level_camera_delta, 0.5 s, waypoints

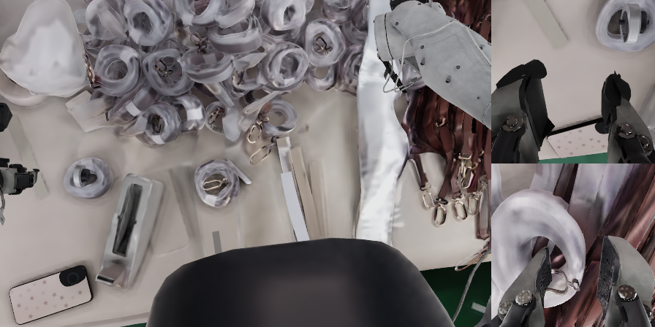R 376 934 399, 46 86 20, 88 -48 4, 35. L -396 843 142, 0 97 24, 100 1 -5, 38. Camera 1007, 0 98 19, 100 0 0

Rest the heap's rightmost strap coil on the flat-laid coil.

R501504500500500500465 L500500500500500500501
